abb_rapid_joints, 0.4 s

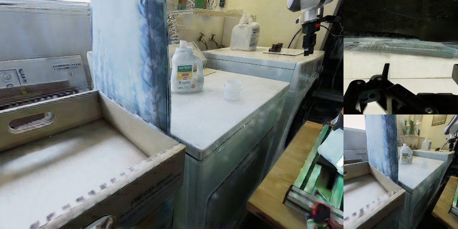R joints -41 20 -21 -101 -3 114 -60, 272 -550 105, -22 1 -98, 0 100 1, 88. Camera 60 645 258, 67 -59 -46, -67 -74 -2
MoveAbsJ [-41.0,19.5,-21.1,-101.0,-3.3,114.0,-60.2], vmax, fine, tool0;
g_MoveTo 87.6;

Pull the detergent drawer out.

MoveAbsJ [-41.6,19.7,-20.8,-101.1,-2.9,115.0,-60.7], vmax, fine, tool0;
g_MoveTo 87.4;
